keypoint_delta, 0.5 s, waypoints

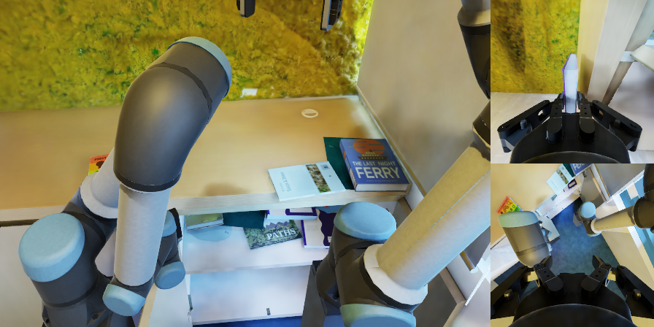R 43 120 410, 0 100 0, 87 0 -49, 85. L -313 735 785, -48 -2 88, 1 100 3, 25. Camera 1183, 0 61 79, 100 0 0

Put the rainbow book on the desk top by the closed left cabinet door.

R500499499500500501501500501 L494519504499477499501527501
